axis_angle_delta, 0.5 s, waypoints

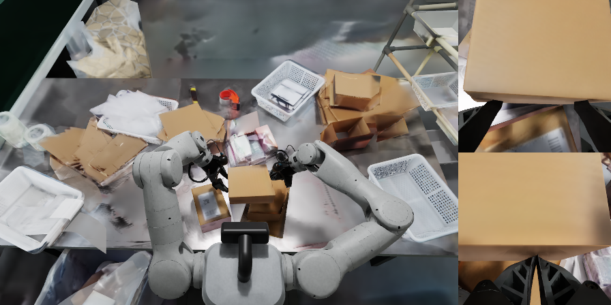R 423 -126 242, 7 52 -85, 96 21 20, 4. L 397 58 233, -22 -53 -82, -95 -5 29, 82. Camera -149 24 1281, 56 2 -83, 2 -100 -1

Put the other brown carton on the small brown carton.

right position: -0.8 -1.6 -1.0; rotation: 0.28 0.87 0.41 2.9
left position: 0.6 -4.1 -0.5; rotation: -0.73 0.66 -0.17 2.9
